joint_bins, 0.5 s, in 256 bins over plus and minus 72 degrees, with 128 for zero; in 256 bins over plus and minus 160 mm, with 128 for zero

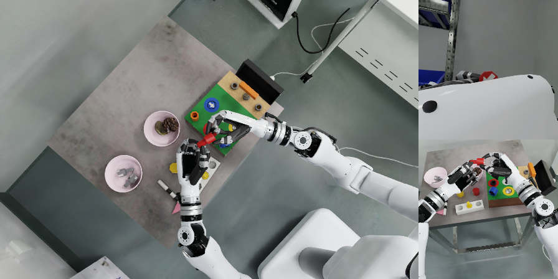R joints -35 0 17 -99 -3 22 11, 535 52 216, 10 90 42, 99 -15 8, 23, tips -39 128 189, -45 170 207, -50 121 152, -70 125 143, -91 131 136. L joints -34 9 -1 -93 54 40 -14, 541 84 215, 22 -71 67, 90 -12 -42, 12, tips 22 104 201, 22 153 212, 33 118 159, 55 122 155, 77 127 151. Camera 441 145 1001, 12 -11 -99, -69 -73 0

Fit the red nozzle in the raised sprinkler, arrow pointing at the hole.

128 128 128 128 128 128 128 0 128 128 128 128 128 128 128 128 128 128 128 128 128 128 128 128 128 128 129 128 128 127 75 128 124 129 128 132 129 128 128 128 128 128 128 128 128 128
